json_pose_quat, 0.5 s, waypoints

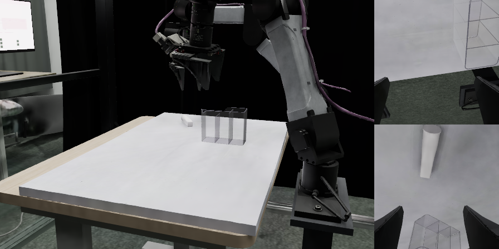R 442 -308 132, 8 1 -100, -74 -67 -7, 62. L 291 -24 195, 12 -14 -98, -5 -99 14, 87. Camera 20 934 320, 32 -92 -24, -94 -33 1
{"right": {"position": [0.442, -0.308, 0.132], "rotation": [0.022, -0.913, 0.406, -0.036], "gripper": 0.062}, "left": {"position": [0.291, -0.024, 0.195], "rotation": [0.069, 0.995, -0.023, 0.063], "gripper": 0.087}}

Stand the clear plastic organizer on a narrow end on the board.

{"right": {"position": [0.452, -0.309, 0.094], "rotation": [0.000, -0.876, 0.482, 0.007]}, "left": {"position": [0.281, -0.113, 0.157], "rotation": [0.051, 0.998, 0.004, 0.036]}}
